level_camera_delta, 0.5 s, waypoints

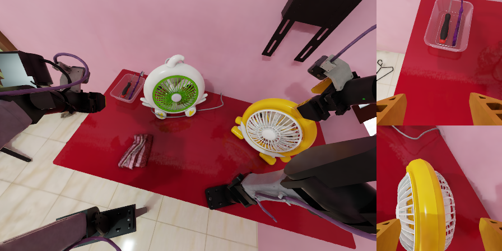R 376 264 257, -14 85 51, 71 -27 65, 77. L -303 397 311, 4 73 68, 100 0 -6, 59. Camera 568, 9 87 49, 99 -10 0

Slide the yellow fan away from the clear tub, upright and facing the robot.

R500484502506500496501 L500501500499501500501
